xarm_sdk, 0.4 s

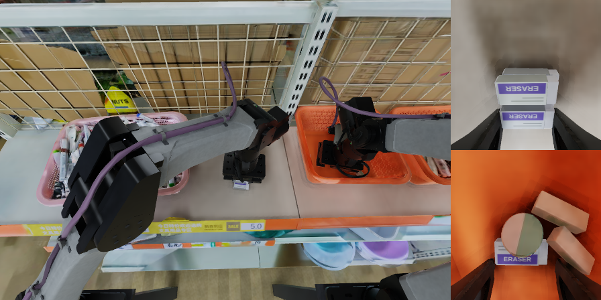R 342 -312 16, 27 -8 -96, -24 -97 1, 53. L 290 -48 24, -2 2 -100, -12 -99 -2, 41. Camera 56 2 554, 53 -1 -85, -2 -100 0
right.set_servo_cartesian([342.3, -312.1, 16.4, 179.5, -16.4, -13.8])
right.set_gripper_position(498)
left.set_servo_cartesian([290.4, -48.4, 23.7, -179.1, 1.3, -7.1])
left.set_gripper_position(391)

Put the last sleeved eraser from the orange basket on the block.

right.set_servo_cartesian([350.5, -310.9, 17.4, 180.2, -17.3, -14.5])
right.set_gripper_position(499)
left.set_servo_cartesian([294.7, -51.0, 25.6, -179.5, 0.9, -7.5])
left.set_gripper_position(328)
